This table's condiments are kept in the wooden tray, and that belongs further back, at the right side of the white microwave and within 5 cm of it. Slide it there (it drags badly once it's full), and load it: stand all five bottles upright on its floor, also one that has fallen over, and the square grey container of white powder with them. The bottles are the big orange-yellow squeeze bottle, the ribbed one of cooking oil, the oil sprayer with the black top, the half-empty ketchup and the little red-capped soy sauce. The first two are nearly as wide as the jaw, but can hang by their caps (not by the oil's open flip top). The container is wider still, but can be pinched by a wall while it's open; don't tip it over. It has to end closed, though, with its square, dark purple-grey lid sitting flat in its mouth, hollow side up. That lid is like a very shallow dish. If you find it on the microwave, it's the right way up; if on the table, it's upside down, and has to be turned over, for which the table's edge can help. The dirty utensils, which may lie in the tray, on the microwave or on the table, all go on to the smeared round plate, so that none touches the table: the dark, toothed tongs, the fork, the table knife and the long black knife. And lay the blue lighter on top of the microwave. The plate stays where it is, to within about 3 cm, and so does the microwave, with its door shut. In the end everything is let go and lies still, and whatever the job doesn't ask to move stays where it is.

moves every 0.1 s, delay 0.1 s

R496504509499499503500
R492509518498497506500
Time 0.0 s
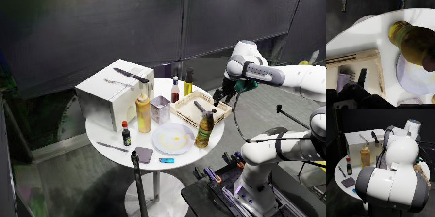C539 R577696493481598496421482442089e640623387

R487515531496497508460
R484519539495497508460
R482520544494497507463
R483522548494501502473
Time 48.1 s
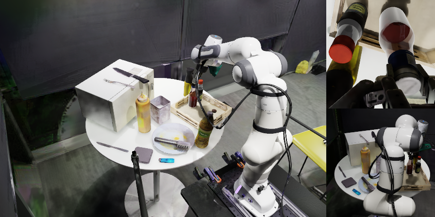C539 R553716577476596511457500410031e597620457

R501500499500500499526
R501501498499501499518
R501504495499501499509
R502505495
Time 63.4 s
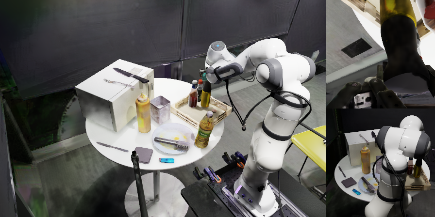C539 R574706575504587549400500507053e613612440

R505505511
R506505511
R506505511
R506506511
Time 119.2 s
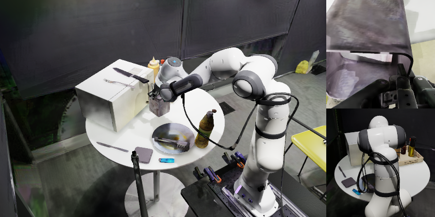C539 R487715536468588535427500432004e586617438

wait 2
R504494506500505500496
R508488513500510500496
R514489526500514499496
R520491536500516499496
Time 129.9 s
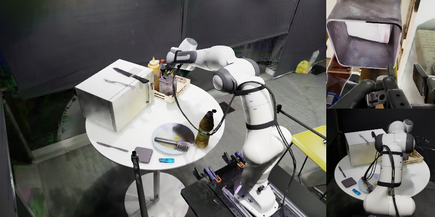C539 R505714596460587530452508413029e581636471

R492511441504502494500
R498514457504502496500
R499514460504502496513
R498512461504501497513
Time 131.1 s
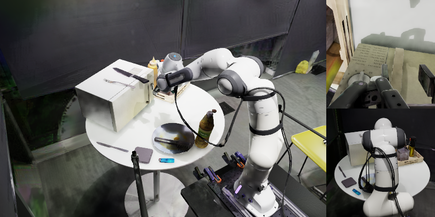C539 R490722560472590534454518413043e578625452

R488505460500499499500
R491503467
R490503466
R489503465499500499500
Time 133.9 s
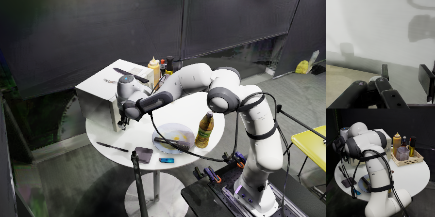C539 R448735493490599512465508407043e559633439

R464519469492499495500
R468516475493500496500
R471519479494500497500
R475521483494500497500
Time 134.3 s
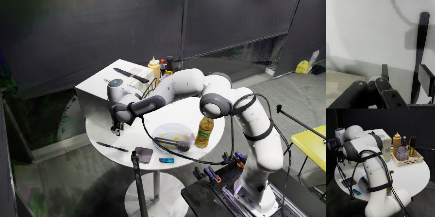C539 R441739485495600507466505406043e553639439

R477521485495500498500
R479519486495500498500
R482516487495500499500
R484513488495500499500
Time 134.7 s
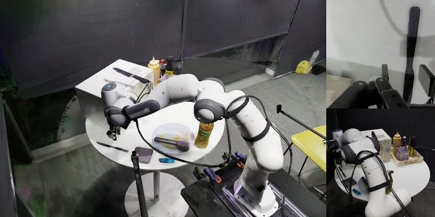C539 R437744482498600505467504406043e548646439

R486511489496500500500
R487510490496500500500
R488510490496500500500
R488511489496501499500
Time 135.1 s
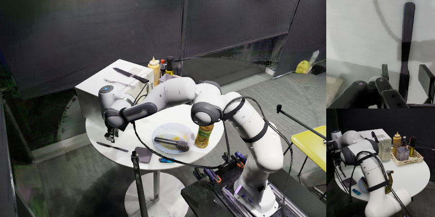C539 R435747480500600504468503405043e545650440

R489510490496501499500
R490508491496501500500
R491506492497500501500
R493504493497500501500
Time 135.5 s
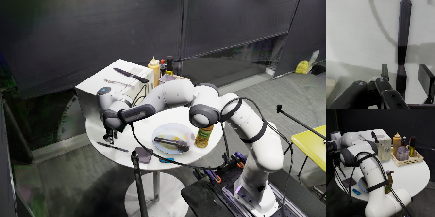C539 R433748479501600503468503405043e544652440

R494503493497500501500
R494503494497500501500
R495503495
R497503497
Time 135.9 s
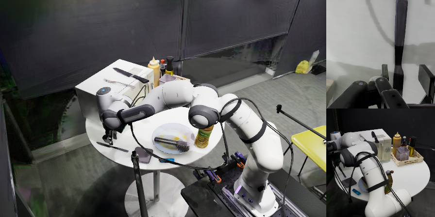C539 R432749478500600501467501406043e543653440

R498502499
hold
hold
hold
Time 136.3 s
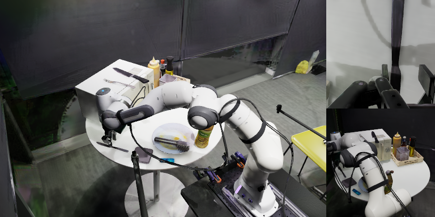C539 R431750477500600500467500406043e543654440

hold
hold
hold
hold
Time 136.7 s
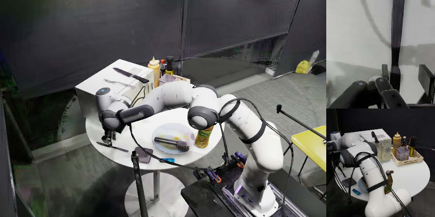C539 R431749477500600500468500405043e543655440

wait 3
R503509501
R503518502
R503525502
R502529501
R499525501
R498519500
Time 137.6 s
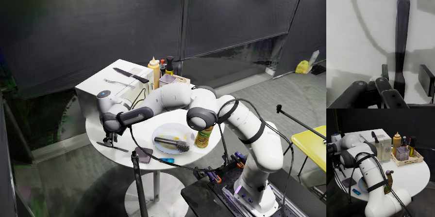C539 R433755478502600500468500405043e542657441

R497514500
R497511500
R497510500
R497511500
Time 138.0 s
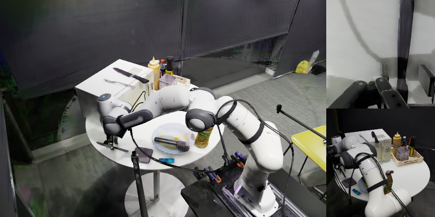C539 R433759478502600500468501405043e541658441

R497509500
R497507499
R497505499
R497503499
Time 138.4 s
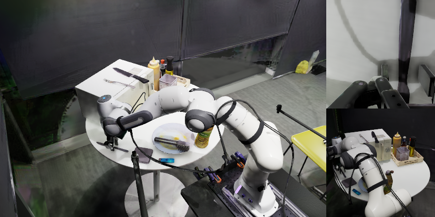C539 R433761478502600500468501405043e541659441

R497503499
R497503499
R499503499500501502460
R501503498500501501460
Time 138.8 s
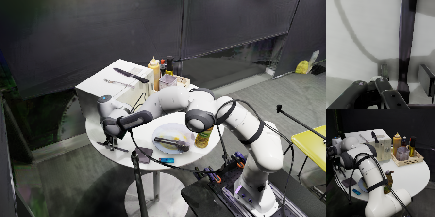C539 R432761478501600500468500405041e541659441

R502503499500501500460
R505504500500501499471
R506502500500501499481
R506502500500501499485
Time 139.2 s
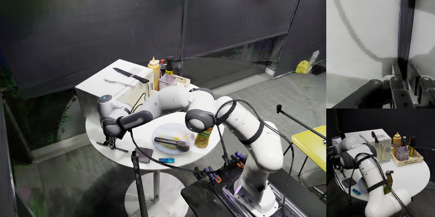C539 R431761478499600500468500405015e541659441

R506502500500501499485
R506502500500501498485
R506502500
R506502500
R506502500
R506502500
R506497500
R506493499
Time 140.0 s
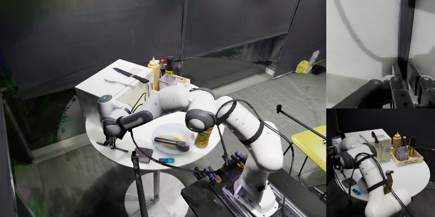C539 R431761478499600500467500405015e541659441

R505486499
R504480499
R503474500
R501468500
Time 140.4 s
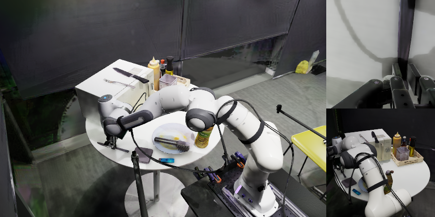C539 R432760478500600500467500406015e541658441

R500470500
R499475500
R499481500
R499485500
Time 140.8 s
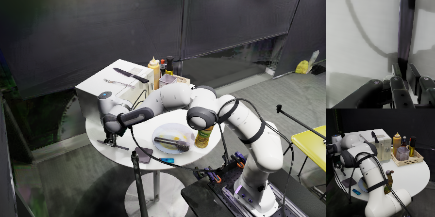C539 R432756478500600499467500406015e542656441

R499487500
R499487500
R498487501
R498490501
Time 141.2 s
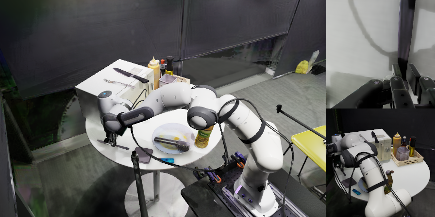C539 R433754478501600499467499406015e542655441

R498494501
R498498501
R498501501
R498502500
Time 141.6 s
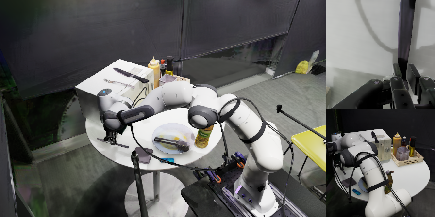C539 R433752478501600500467500406015e543654441

R497502500
R497502500
R497502501
R498503502
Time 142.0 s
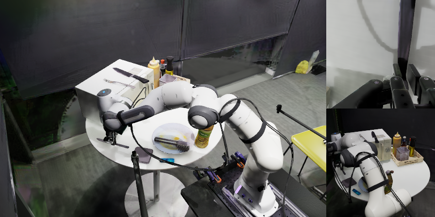C539 R433752478501600500467500406015e543654440

R498503502
R498503502
R498502502
R499501502
hold
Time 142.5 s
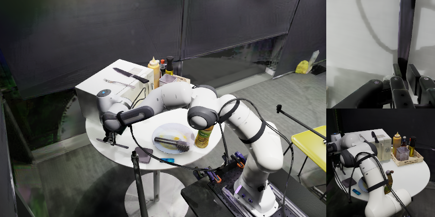C539 R432752478501600500467500406015e543655440

hold
hold
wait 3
R509492500503498498490
R516484501506497496490
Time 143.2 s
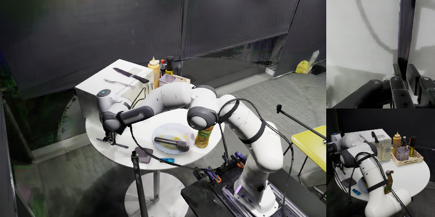C539 R432752478501600501467501406015e542655440

R530479503511494493490
R542475502514493491490
R543478499513493491490
R550481497512493492490
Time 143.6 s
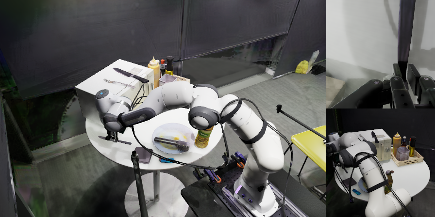C539 R437748481507599512473513405015e544652438

R556484499511492493490
R561486501512492493490
R562487502510491496490
R562489501507490498490
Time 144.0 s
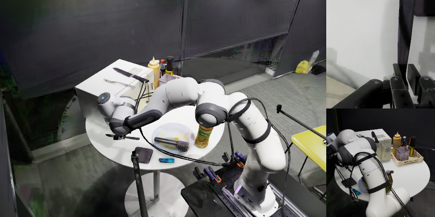C539 R449744484514595526482529406015e549642433

R563490500505490500490
R553492498502492501490
R552493497498492503490
R553494498495491504490
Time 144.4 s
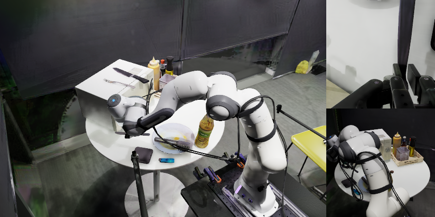C539 R462741487515593534489536407015e558632431

R556494500493489505490
R548495499494490505490
R549494499490491507490
R550495499487491508490
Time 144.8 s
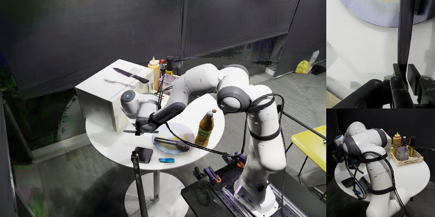C539 R474740490511594531493532405015e568625432

R554495499484491509490
R542496495487493508490
R542496493486495509490
R543497491484496510490
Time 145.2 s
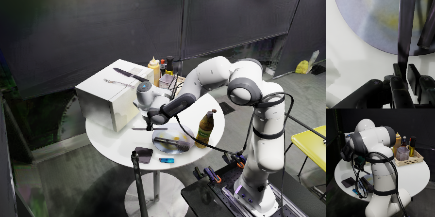C539 R486739495506598521497521402015e578619434

R544498491482497510490
R549499492484501509490
R551500491487505508490
R553502488489507507490
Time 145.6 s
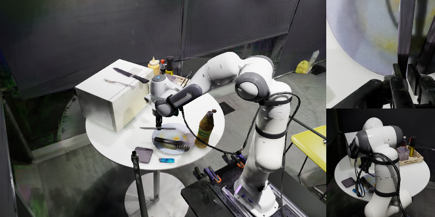C539 R498739496501600505495505400015e586616436

R540501486492505506490
R539507483496509504490
R537511481499513502490
R533513481501513501490
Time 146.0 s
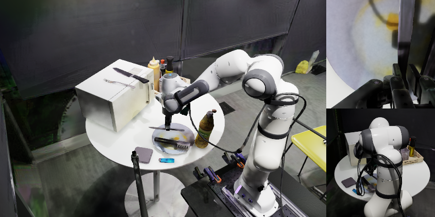C539 R510741496500600497486497401015e593614435

R528518483502512501490
R523519487503509501490
R519519489503507501490
R514514491503505502490
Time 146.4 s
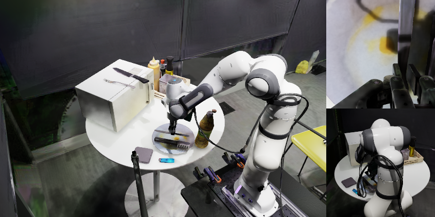C539 R517747492502600498474498403015e595613435

R509512494502503502490
R506512495502501503490
R504512496502501503490
R504512497
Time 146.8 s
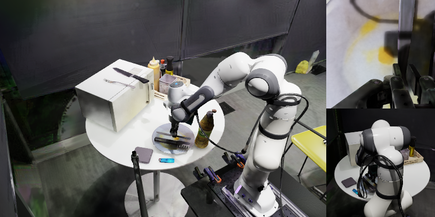C539 R519750491502600499471499404015e595614435

R504513497
R503513497
R503514496
R502512496
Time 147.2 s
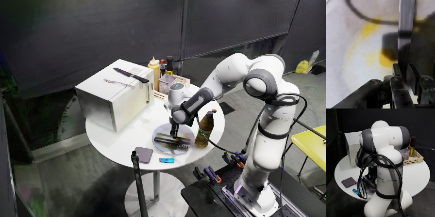C539 R520753491502600499471500404015e593614435

R502509495
R502506495
R502504495
R502503495
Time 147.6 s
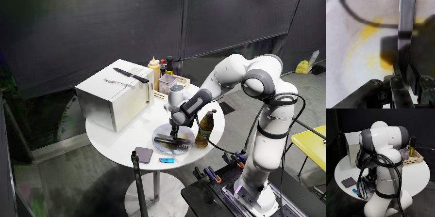C539 R520754492502600500471500404015e592614436

R502503495
R502502495
R502501494
R502499495
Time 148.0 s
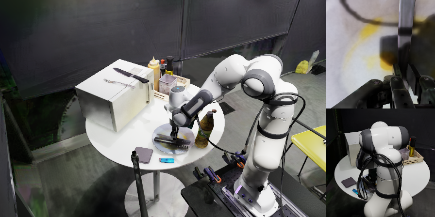C539 R520755492501600501471501404015e592614436

R502499495
R502499496
R501499498
hold
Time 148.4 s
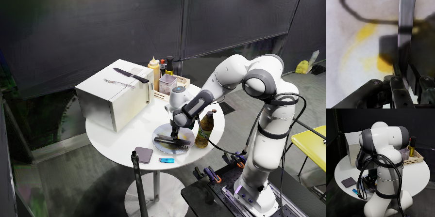C539 R520755490500600500470500405015e593614436

hold
hold
hold
R500499501500499500514
R500499501500499500512
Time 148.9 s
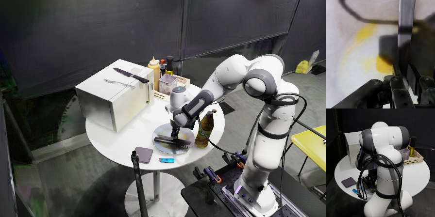C539 R520755490500600500470500405015e593614436

R500499501500499500513
hold
hold
hold
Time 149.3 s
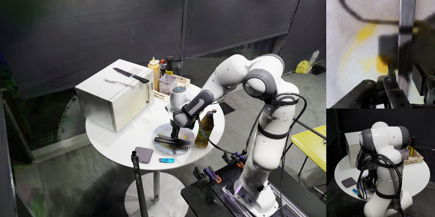C539 R520755490500600500471500404028e593614436

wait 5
R500489501
R500478501
R501457500
R502440501
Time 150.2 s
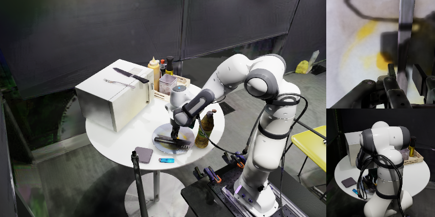C539 R520753490499600500471500404028e596613435

R511427500498498504540
R521421500497496508540
R533422498495494513539
R541425494493492516530
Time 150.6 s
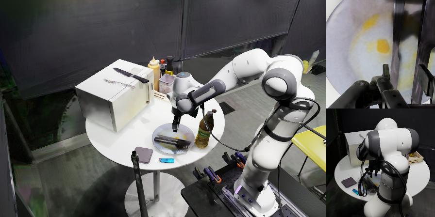C539 R521733491494600498474496404045e610611429

R547430490492491519520
R549433487492489521510
R549437486493487522500
R549441486494486523500
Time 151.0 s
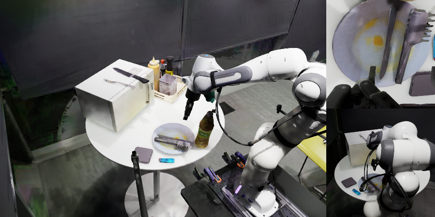C539 R534711491477597489485485402070e634613419

R548452487496483522500
R547462488497482521500
R546476489500480520500
R543486492502481518500
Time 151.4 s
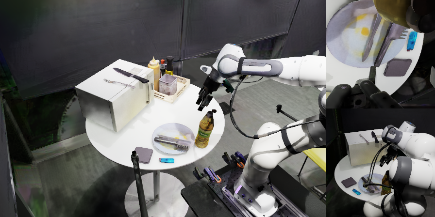C539 R549695489459589480505481402069e654622410

R531494494502486513500
R527497496504489510500
R524498497505492508500
R524499499505493506500
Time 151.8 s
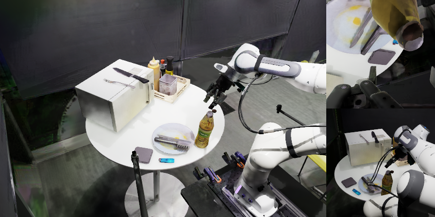C539 R558691487448582475523486404069e664630406

R524500500504495505500
R522501501503496504500
R516502501502498503500
R513506500502498503500
